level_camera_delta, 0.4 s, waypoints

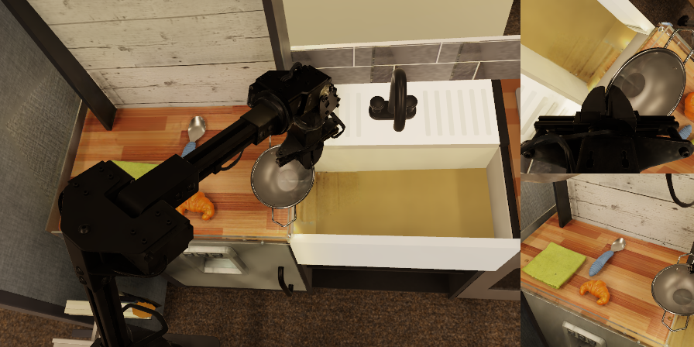R -39 612 303, -14 99 -5, -82 -14 -55, 6. Camera 700, -15 90 41, 99 17 0

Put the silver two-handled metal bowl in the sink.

R561525484500549506494
